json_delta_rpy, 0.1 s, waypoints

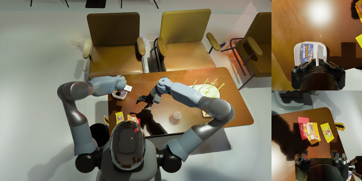R 393 -77 141, -7 48 -88, 25 86 45, 74. L 542 94 68, 27 7 -96, -92 32 -23, 10. Camera -95 -15 1231, 50 -2 -87, -1 -100 2

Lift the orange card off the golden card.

{"right": {"position": {"x": 26.7, "y": -10.7, "z": 2.9}, "rotation": {"roll": 1.0, "pitch": -1.2, "yaw": 0.3}, "grip": 0.72}, "left": {"position": {"x": -0.3, "y": -0.2, "z": 0.3}, "rotation": {"roll": 0.1, "pitch": 0.2, "yaw": 0.0}, "grip": 0.09}}
